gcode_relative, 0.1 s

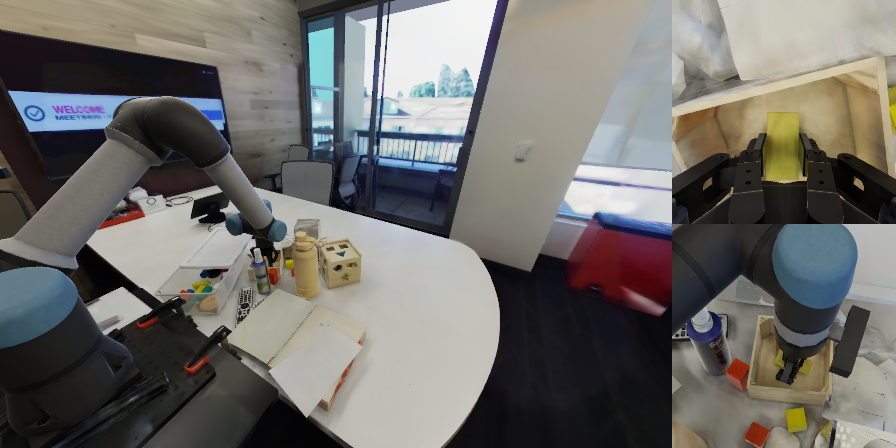R 602 164 27, -7 3 -100, 36 -93 -5, 27. Camera 12 -535 646, 78 45 -43, 49 -87 0

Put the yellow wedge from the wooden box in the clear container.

G91 G1 X0.5 Y0.0 Z7.2 A0.0 B0.0 C0.0 S0.0
